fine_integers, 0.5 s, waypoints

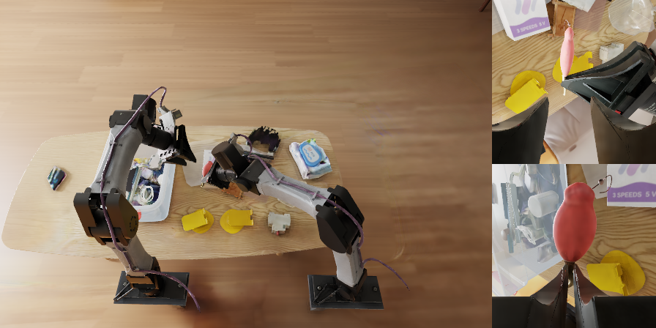R 310 154 159, 45 60 -65, -4 -72 -69, 5. L 343 204 229, 22 -61 -77, -9 -79 60, 43. Camera -129 11 961, 53 1 -85, 2 -100 0
31032,15362,15898,-23296,2770,-5394,484,34331,20368,22890,24674,-162,3122,4284

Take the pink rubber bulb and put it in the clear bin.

30280,16465,18493,-21891,1480,-5437,0,34329,20367,22905,24669,-155,3142,4180
